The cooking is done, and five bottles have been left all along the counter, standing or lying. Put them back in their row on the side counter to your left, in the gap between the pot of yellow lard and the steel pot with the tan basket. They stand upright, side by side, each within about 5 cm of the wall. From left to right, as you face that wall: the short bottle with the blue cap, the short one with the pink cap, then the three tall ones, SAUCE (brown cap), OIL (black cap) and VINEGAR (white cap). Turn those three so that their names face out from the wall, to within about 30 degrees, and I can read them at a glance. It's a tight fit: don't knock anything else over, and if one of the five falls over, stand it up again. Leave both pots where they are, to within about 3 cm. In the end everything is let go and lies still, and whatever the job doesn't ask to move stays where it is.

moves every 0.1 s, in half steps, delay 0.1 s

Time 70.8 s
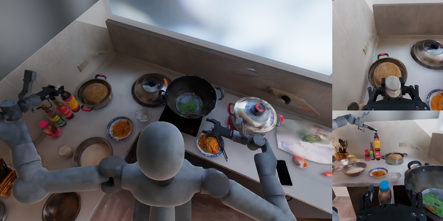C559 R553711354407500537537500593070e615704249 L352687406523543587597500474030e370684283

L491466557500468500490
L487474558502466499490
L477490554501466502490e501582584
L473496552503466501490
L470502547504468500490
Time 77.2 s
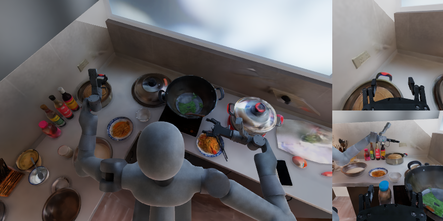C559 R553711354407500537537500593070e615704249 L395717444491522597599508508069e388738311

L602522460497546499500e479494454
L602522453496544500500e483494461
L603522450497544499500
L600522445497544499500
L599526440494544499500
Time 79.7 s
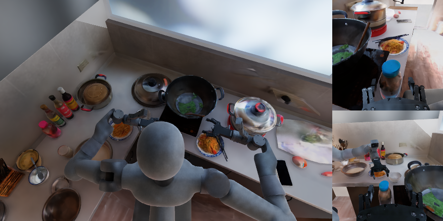C559 R553711354407500537537500593070e615704249 L492743366594534493493499400069e385734308

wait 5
L512504500
L524508497
L546516495
L564522493
L561518492
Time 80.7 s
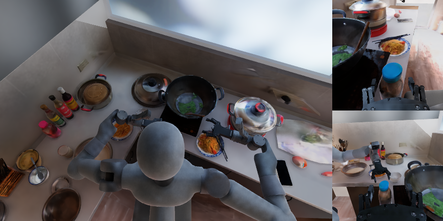C559 R553711354407500537537500593070e615704249 L501747365594534493493500400069e388737310

L548514494
L531510497
L521506499
L508502502500498500460
L501502502500498500460
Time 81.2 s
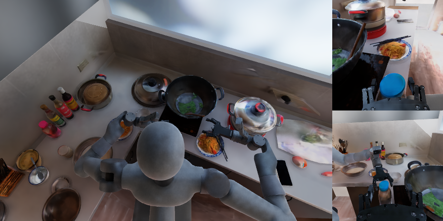C559 R553711354407500537537500593070e615704249 L508749364594534493492500400057e393741313

L500502500500500500460
L500502500498500501460
L500502500498500501460
L500502500500500500460
L500494500
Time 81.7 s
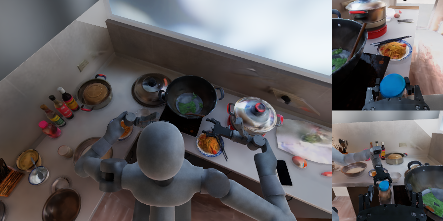C559 R553711354407500537537500593070e615704249 L508749364594534493492500400052e393741314

L500486500
L500464500
L500442500
L500442500
L500452500
L500472500
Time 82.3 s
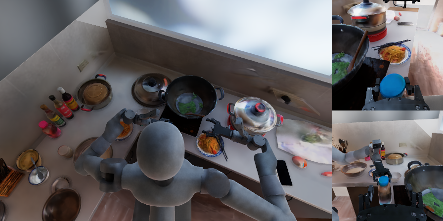C559 R553711354407500537537500593070e615704249 L508740364594534493493499400052e393740316

L501486502
L500494500
L500494500
L500494500
L500494500
L500494500
L500496500
hold
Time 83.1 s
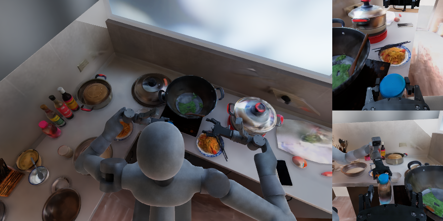C559 R553711354407500537537500593070e615704249 L508738364594534493493500400052e392739316

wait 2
L496490505500494500490
L491480508500490500490
L482472513501484502490
L478466518498480501490
L460454527500472500490
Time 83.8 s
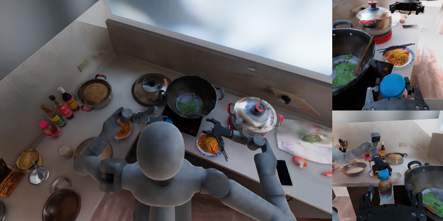C559 R553711354407500537537500593070e615704249 L505732367594534503503499400052e390738313

L445446537500464500490
L426450539501460502490
L415456541501460502490
L405470540501464502490
L402480535500468500490
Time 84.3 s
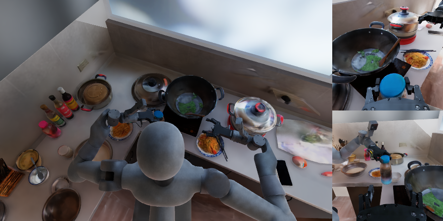C559 R553711354407500537537500593070e615704249 L486719377588534533535500406052e384736303

L399494530498470501490
L398500526498472501490
L397504520498474501490
L395508514498476501490e495494428
L389510508498476501490e503500425
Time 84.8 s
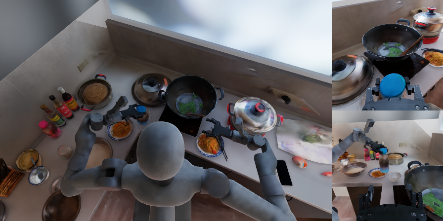C559 R553711354407500537537500593070e615704249 L461717383578533553556500417052e381734286

L384512504498476501490
L381508494497474499490
L379506488497474499490
L377502478500474500490
L378498470500472500490
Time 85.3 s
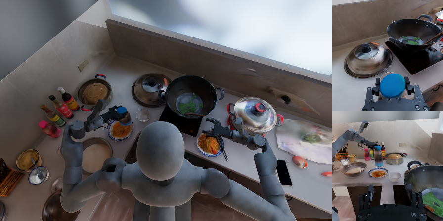C559 R553711354407500537537500593070e615704249 L431717380565534568572501431052e385736269

L380492459497472499490
L381488454497472499490
L379486450500472500490
L381486445500472500490e522478434
L380486440497470499490e521470432
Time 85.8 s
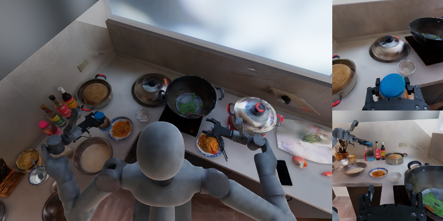C559 R553711354407500537537500593070e615704249 L402713368548533581586501449052e392736255

L378490437496470500490
L377490435498468501490
L374490435500468500490
L373496440499468498490e517464452
L369504445499466498490e512458455
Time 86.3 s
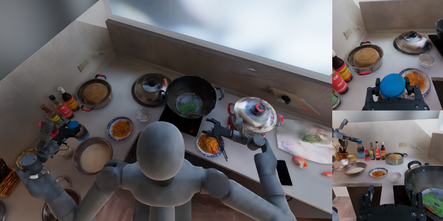C559 R553711354407500537537500593070e615704249 L371709352525533591596500474052e397732244

L365522454496464500490
L365528464497464499490
L368538481499464498490
L371546493499466498490
L378558505500468500490e485508521
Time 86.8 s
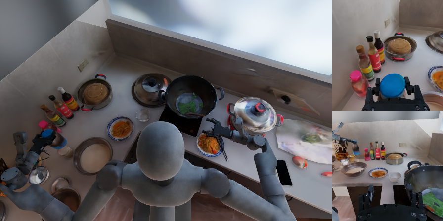C559 R553711354407500537537500593070e615704249 L337717345495534594600500505052e397729241

L381564513500468500490
L394570519499472498490
L403566525499474498490
L414566528499476498490
L421564528500478500490
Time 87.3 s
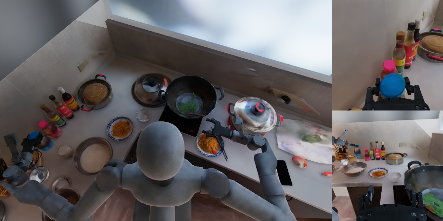C559 R553711354407500537537500593070e615704249 L309733349471534589595500531052e392732249

L434558522500482500490
L444552521499486498490
L460542515499490498490
L474534511500492500490
L484528505
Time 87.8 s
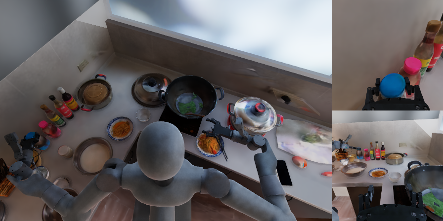C559 R553711354407500537537500593070e615704249 L296745354460534585590500543052e389735257

L490526504
L496518500
L498512501
L498506501500500500518
L500506500500500500518
